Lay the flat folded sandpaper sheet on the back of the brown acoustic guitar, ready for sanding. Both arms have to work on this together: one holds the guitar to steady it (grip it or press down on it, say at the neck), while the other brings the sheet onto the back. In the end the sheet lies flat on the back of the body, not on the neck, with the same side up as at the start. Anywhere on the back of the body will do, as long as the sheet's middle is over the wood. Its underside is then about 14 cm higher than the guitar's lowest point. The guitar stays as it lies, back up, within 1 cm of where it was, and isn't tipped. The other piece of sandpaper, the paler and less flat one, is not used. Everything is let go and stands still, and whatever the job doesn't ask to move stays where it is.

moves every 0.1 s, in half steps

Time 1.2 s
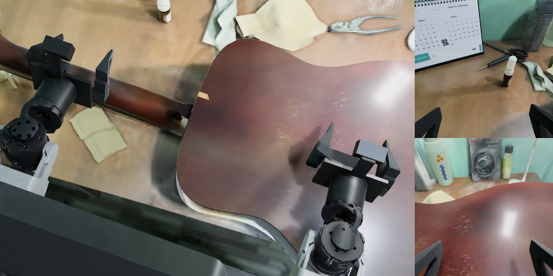C579 R564752299528539588595503468089e508736151 L450751338530540587595499467089e402736186

R502500498 L500506492500508508500
R502500498498500500500 L501512486497516516500
R502500496 L497522476496528528500
R506502494496500502500 L496526470496534534500
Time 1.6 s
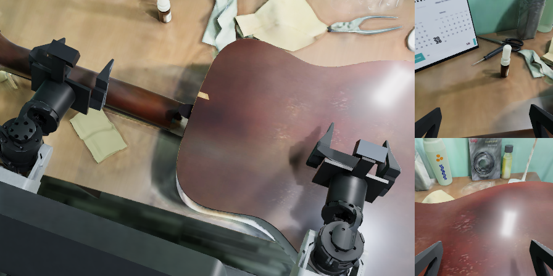C579 R564752299528540587595503468089e508736151 L450754335536545582589509456089e393734188

R506502492494498504500e523500491 L498526468496536534500
R504500494e523500491 L495522476496526528500
R506498494 L498524472496532532500
R506502492496500500500 L500528462496540538500
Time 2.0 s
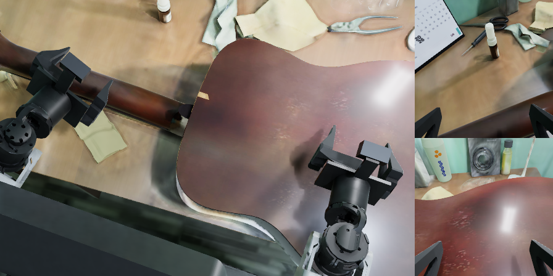C579 R565753298527543586595504468089e510736150 L451759329542555572575523439089e376730194

R507504490494500502500 L499534454493548546500e369452575
R507502490 L491538453495552552500e364442592
R509502490496500502500 L493540450493556556500e367436611
R507504488494500502500 L495544446493562560500e370430629
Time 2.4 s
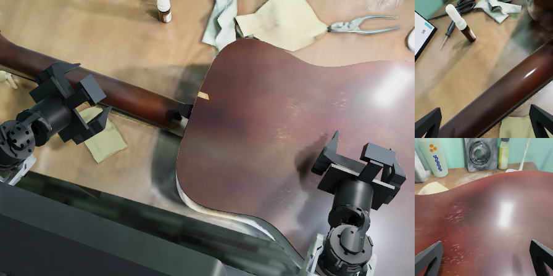C579 R566754296528546584594504467089e510736150 L452765322545567559551535422089e359723205

R507502490494498502500e519498491 L491544447494564564500e377426647
R507500490494498502500e521498491 L487544449494568568500e386422664
R509502488 L483546449494572570500e402420677
R509502490496500502500 L479544455494574574500e417422688
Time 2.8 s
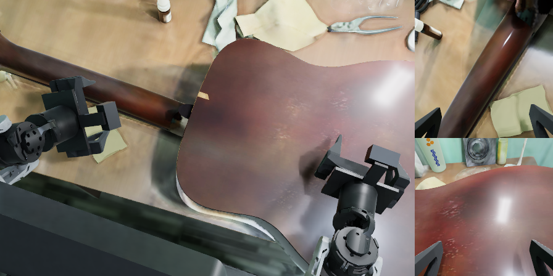C579 R568755294527549583594504467089e512736149 L454771313542580544517540410089e347716222

R507504490494500502500 L474540460496574576500e439428691
R509502490494500502500 L470536470496574576500e461436686
R506500492496498502500 L467534478498574576500e482450675
R509500490496498502500 L465532480498576578500e501464662
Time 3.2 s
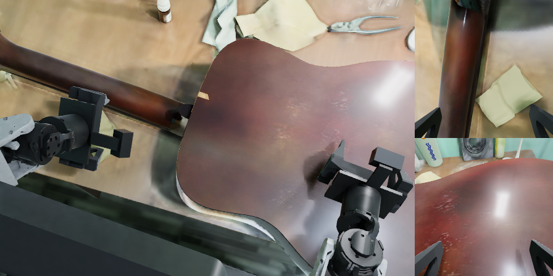C579 R569756292526553581594505466089e513735148 L454775307531590530479537409089e342711241

R507502490494498502500 L463534482497578582500e519478653
R507502490494498502500 L464552470497580586500e534496634
R505502490496498502500 L464568460497584588500e551512617
R506500492496500502500 L464570466497580586500e558520604
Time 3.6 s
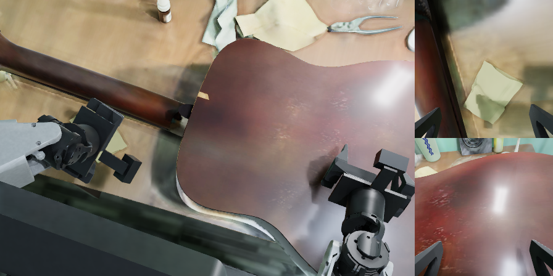C579 R570757290526556579594505466089e514735148 L453782300514597520446525419089e345711253

R504502492e523498491 L467564476499574580500e563524594
R504500496e525498491 L474548495502562566500e558522579
R506498496498498498500 L482534507503550552500e550520565
L489516515504530534500e535512546
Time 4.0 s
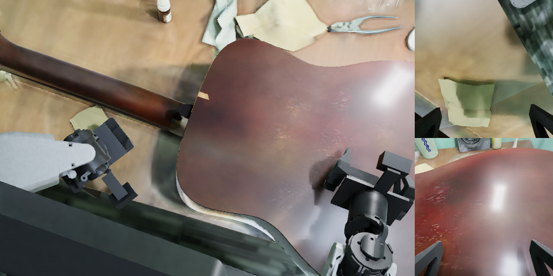C579 R571757289525557578594505466089e516735147 L449790296489598518420502440089e352714262

L499502520503512514500e519504525
L503496518
L498500506
L496500504
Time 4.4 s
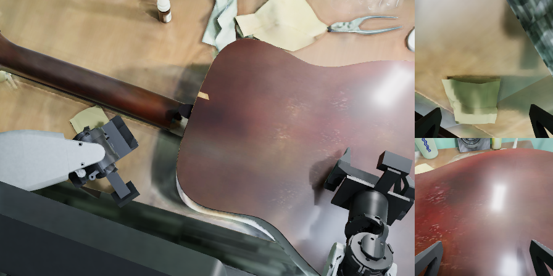C579 R571757289525557578594505466089e517735147 L451790298486597520418500442089e354715265

L496500502
L496500502
L496500502
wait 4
R500502500 L502504504
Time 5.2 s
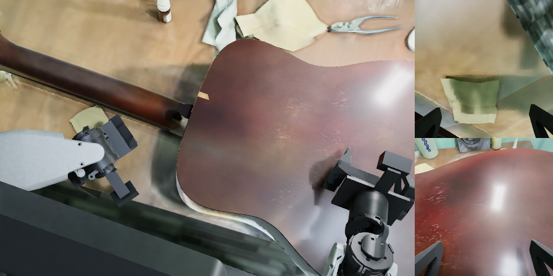C579 R571757289525557578594504466089e517735146 L450790298486597520418500442089e354715265

R500504500 L504510506
R500504500 L504512508502502500500
R500504500 L508512508
R500506500 L511510511
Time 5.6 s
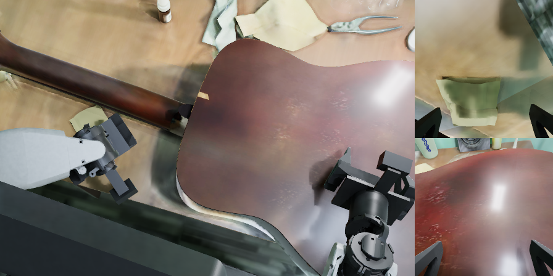C579 R571757289525557578594504466089e517735146 L449792300485597520418499443089e355715265

R500506500e514498495 L512510509
R500508500e516498493 L512510509500504498500
R500506498 L510512509e507500512
R500508498 L508512508e507500512
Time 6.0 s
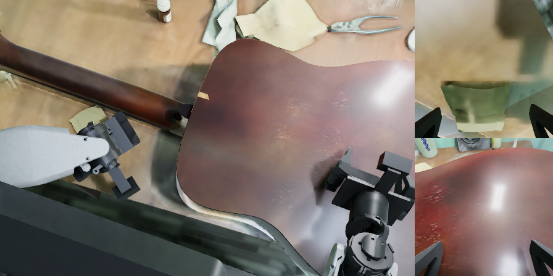C579 R572758289525557578594504466089e519735146 L450795301485597520417499445089e356716266

R498508500 L507510510
R498510500 L505510510
R500510500 L506512504
R500510500 L504512502
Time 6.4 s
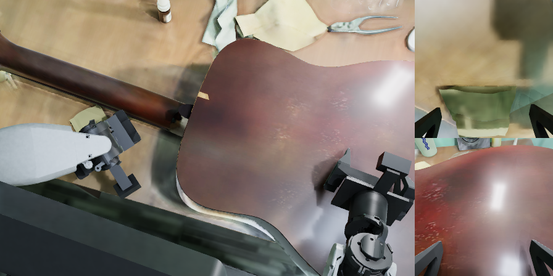C579 R572759289525557578594504466089e519735145 L450797303485597521417499444089e357716267

R498508500e514498495 L504510500
R498506500e516496493 L506510498
R500504498 L506510498
R502504498 L506510498
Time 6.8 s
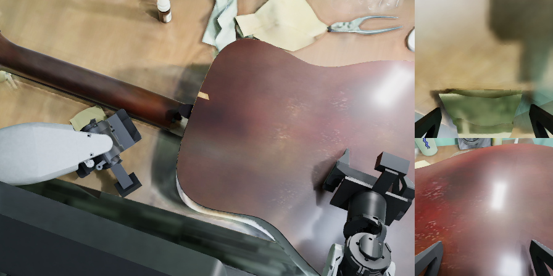C579 R571760289525557578594504466089e521734145 L451798304485597521417500444089e357717267

L504512496
L504512496
R500500500 L500500500
hold
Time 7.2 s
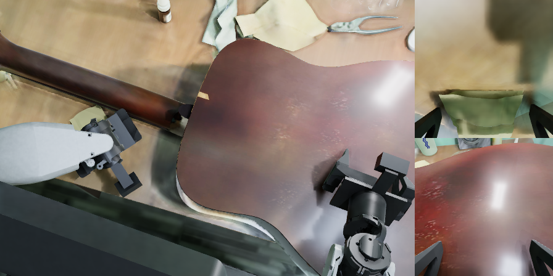C579 R571760289525557578594504466089e521734145 L451799304485597521417499444089e357717267

hold
L504502498
L504502498
R500506500 L502502498500500500495
R500512500 L502502498500500500495
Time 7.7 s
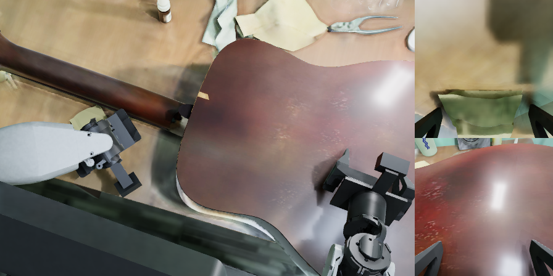C579 R571760289525557578594504466089e521734145 L450799304485597520417499444086e357717267

R500518500 L502500500500500500494
R498518500 L502500500500500500494
R498516500 L504500502502500500494
R498516500 L504500502502500500494
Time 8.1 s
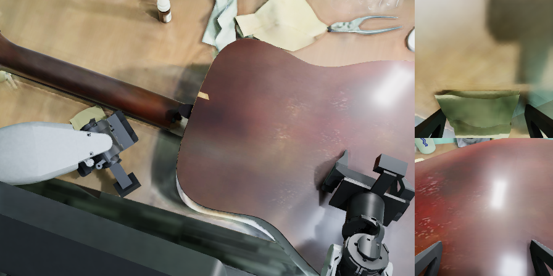C579 R572763289526557578594505466089e521734144 L450799303485597520417498444078e357717267

R498518500 L504500500500500498494
R500500500500500500500 L500500500500500500494
R500500500 L500500500500500500494
L500500500500500500494
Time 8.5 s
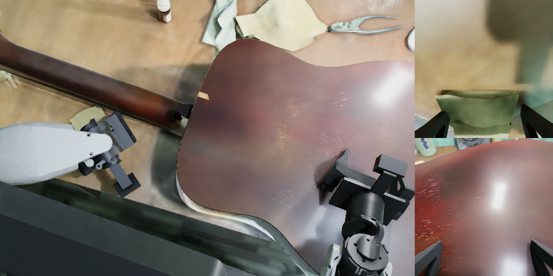C579 R572763290526556579594505466089e521734144 L450799303485597520417498444070e357717267

L500500500500500500494
R498508496 L500500500500500500494
R498514494 L500500500500500500494
R496518492 L500500500500500500494
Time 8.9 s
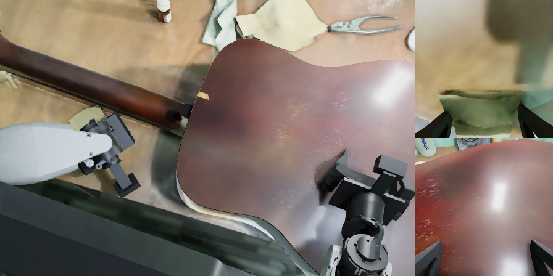C579 R572763290526555580594505466089e521734144 L450799303484597520417498444065e357717267

R497524490 L500500500500500500495
R497528488 L500500498500500500495
R495530486 L500500500500500500507
R495530486
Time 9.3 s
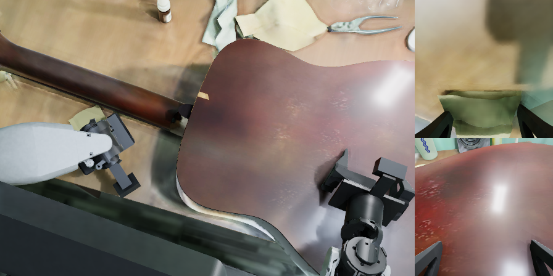C579 R572763290526553581594506466089e521734143 L450799303484597520417498444064e357716267

R495530488494500502500
R495530488492500502500
R495530486492500502500
R495530486492500502500
R495530488492500502500
R497530486492500502500
R497528486492500502500
R497528488492500502500 L495484482
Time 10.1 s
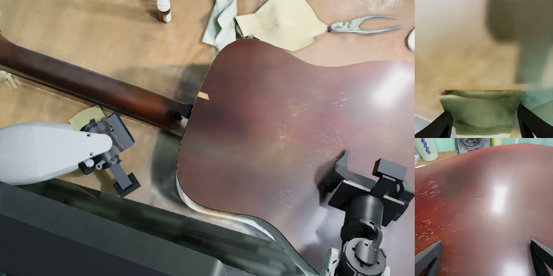C579 R572763290526552581594506466089e520733143 L450798303485597520417499444064e357716267

R497530488490500501500 L490468465
R495528488490500501500 L486432463
R497528486492500502500 L478406473
R497530486492500502500 L490380493
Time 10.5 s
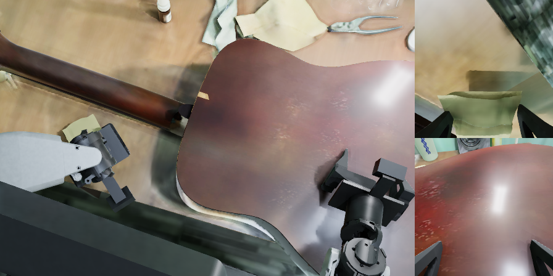C579 R572763290526552581594506466089e520733143 L449785296485597519416498445064e353712268

R497528488492500502500 L503366512
R497530488490500501500 L534370530502506498500
R495530486490500501500 L556380533502512498500
R495530486492500502500 L590408529502514498500e575512580
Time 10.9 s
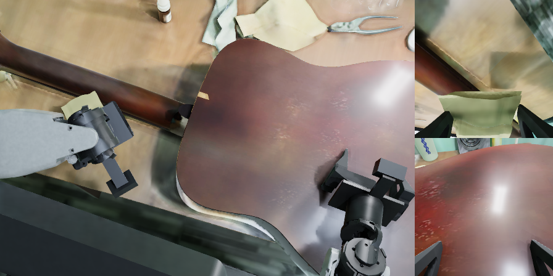C579 R572763290526552581594506466089e520733143 L454764300486597521415498448064e354709275

R497530488492500502500 L617430527502512498500e601482632
R497528488490500501500 L637452520500514500500e629462664
R495530486490500501500 L663456523500514502500e664452682
R497530486490500501500 L695460529502516502500e701440696
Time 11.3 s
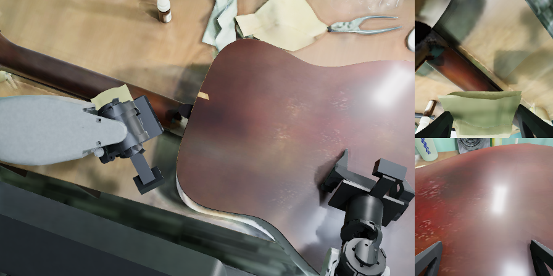C579 R572763290526552581594506466089e520733143 L467759302489597521412501453064e364710287

R497530486490500501500 L729462529502518502500e737444694
R497530486490500501500 L755468527504520504500e768446684
R495530488490500501500 L777470528504522504500e793442669
R495530488490500501500 L773480526506522504500e790440649
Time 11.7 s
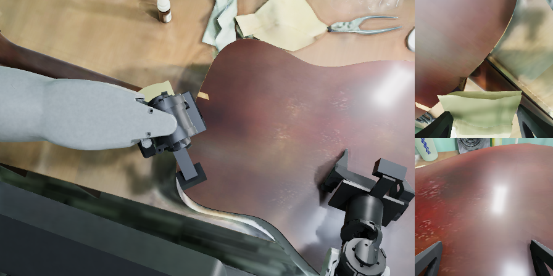C579 R572763290526552581594506466089e520733143 L487758304492598520409501457064e384708301

R497530486490500501500 L763488523506520504500e781438628
R497528486492500502500 L723502519506518504500e741440602
R495530488492500502500 L679516516506514504500e698446578
R495530488490500501500 L632512512506510504500e649454555
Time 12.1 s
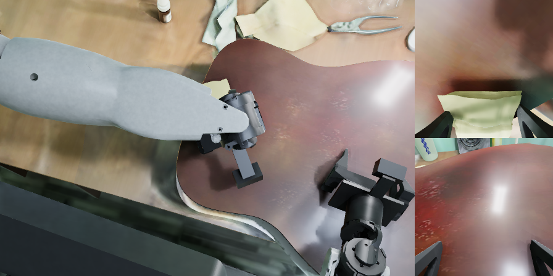C579 R572763290526552581594506466089e520733143 L511760305492597521407501464064e407704312

R497528486490500501500 L586502511506504504500e602466536
R497530486490500501500 L544492509e553480519
R495530488490500501500 L508490502
R495528488492500502500 L488500499
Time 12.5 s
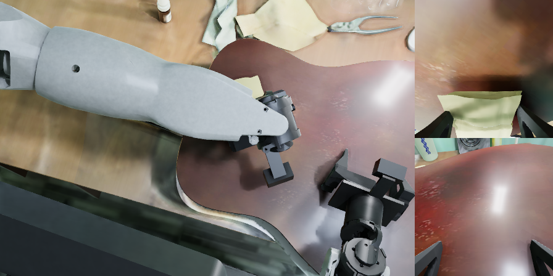C579 R572763290526552581594506466089e520733143 L521760306493597524406502466064e419701316

R497530486492500502500 L488502497
R497530486490500501500 L490500497
R495528488490500501500 L490500497
R495530488490500501500 L492500498
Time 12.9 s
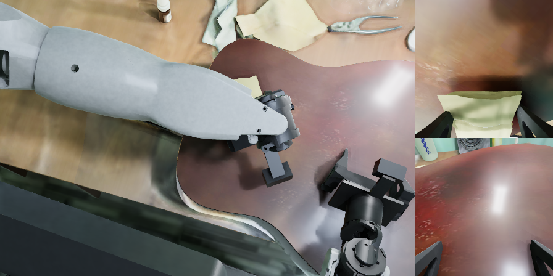C579 R572763290526552581594506466089e520733143 L520760306492597524406501465064e419700316

R497530486490500501500 L494500500
R497530486492500502500
R495530488492500502500
R495530488490500501500
R497530488490500501500
R497530486490500501500 L500506498
R497528488492500502500 L500512498500502502500
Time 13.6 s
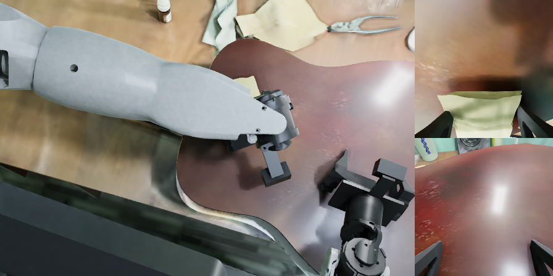C579 R572763290526552581594506466089e520733143 L519760306492597524406501465064e418701316

R497530488490500501500 L502510498
R495530486490500501500 L502510500e506488508
R497528488492500502500 L502508500e503486510
R497530488490500501500 L504506504
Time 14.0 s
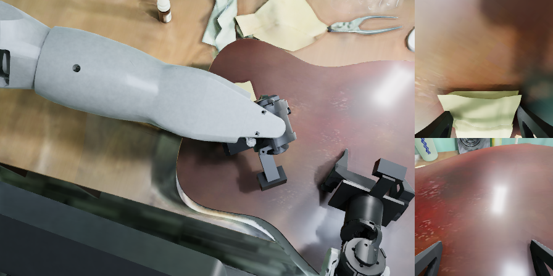C579 R572763290526552581594506466089e520733143 L518763305490597523406498466064e418700317

R497530486490500501500 L506506506
R497530486490500501500 L504508502
R497530488490500501500 L506510502
R495530488492500502500 L500500500
R495528486492500502500 L500500500500500500500
R497530486490500501500
R497530488490500501500
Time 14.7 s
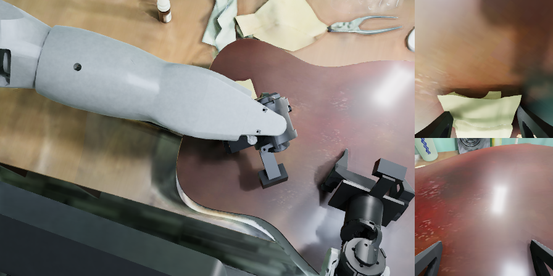C579 R572763290526552581594506466089e520733143 L518763306490597523406498465064e419700317

R495530488490500501500 L502500500500500500517
R495530486490500501500 L502502500500500500517
R497528486492500502500 L502500500500500500510
R497530488490500501500 L504502502
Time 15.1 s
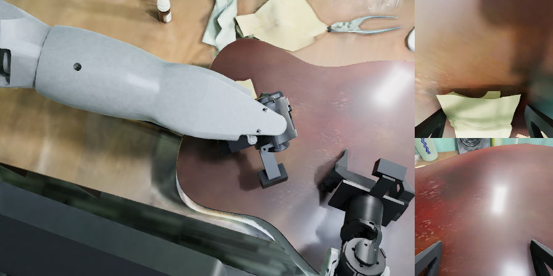C579 R572763290526552581594505466089e520733143 L518763306489597523406498465079e419699317

R497530488490500501500
R497528488492500502500
R497530486492500502500
R495514488490500501500 L500484500500500500510
R497498488490500501500 L500468500500500500510
R497474490492500502500 L490446493498500498506
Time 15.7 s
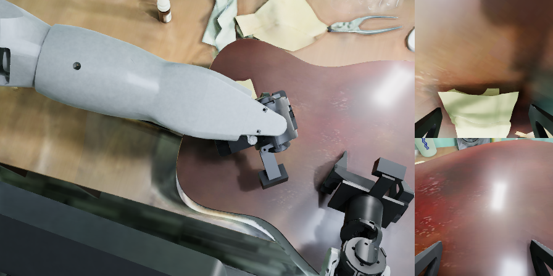C579 R571763289526555580594505466089e520733143 L518762306489597523406498465088e419699317

R498448496 L483428487494500496500
R500436502 L473432484490500493500e467458524
R502436504 L467446482490500493500e461456524
R500454504 L473458488494500496500
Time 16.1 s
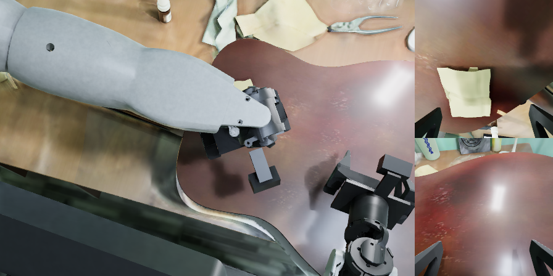C579 R570754287526557578594504466089e521733143 L514750301493599516406499465088e414692321

R502466506e520502501 L480468493496500498500
R502480504e518500501 L488484493
R502490502 L494490498e496486506
L498494498e500488506
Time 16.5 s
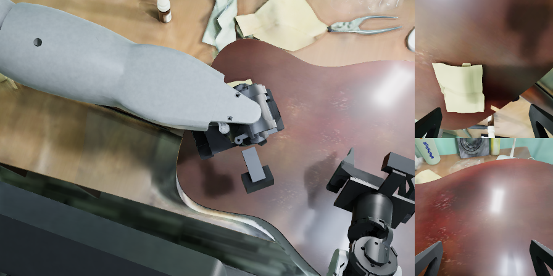C579 R571750288526557578594505465089e523733143 L511747300494599514406499465088e411690322

L500492500
L500494500
L500494500
hold
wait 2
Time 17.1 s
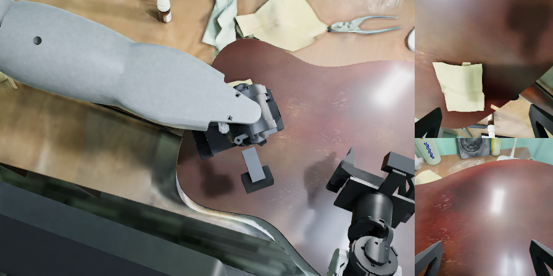C579 R571750288526557578594505466089e523733143 L511747300494599514406500465088e411690322

hold
hold
hold
hold
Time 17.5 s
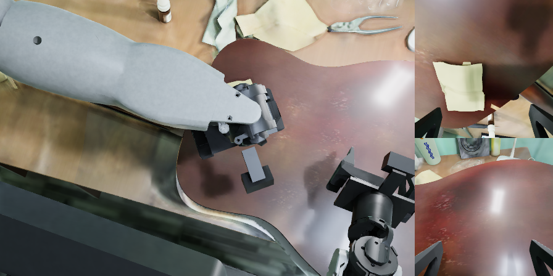C579 R571750288526557578594505466089e523733143 L512747300494599514406500465088e411690322

hold
hold
hold
hold
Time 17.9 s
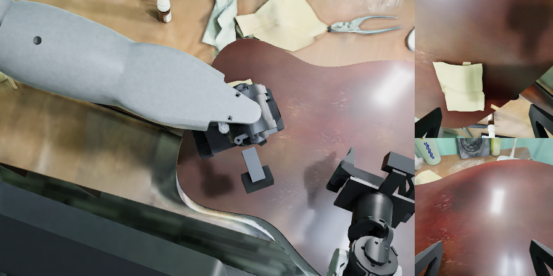C579 R571750288526557578594505466089e523733143 L512747300494599514406500465088e411690322

hold
hold
hold
hold
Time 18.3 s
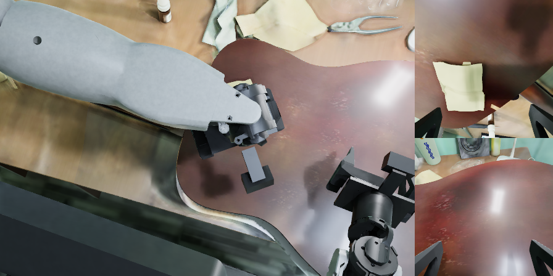C579 R571750288526557578594505466089e523733143 L512747300494599514406500465088e411690322

done
